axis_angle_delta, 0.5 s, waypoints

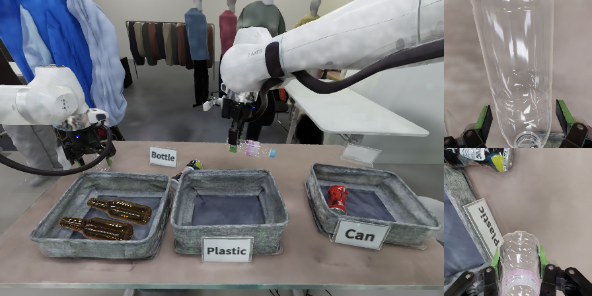R 584 -53 141, -1 6 -100, 95 -30 -3, 49. L 585 451 39, -1 -1 -100, 20 -98 1, 87. Camera 39 7 494, 83 -2 -56, -1 -100 3

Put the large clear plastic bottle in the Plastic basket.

right position: -5.0 3.5 3.8; rotation: -0.15 -0.82 0.55 10.6; gripper: 0.9
left position: 0.0 0.0 -0.7; rotation: -0.02 -1.00 0.08 0.4; gripper: 3.4
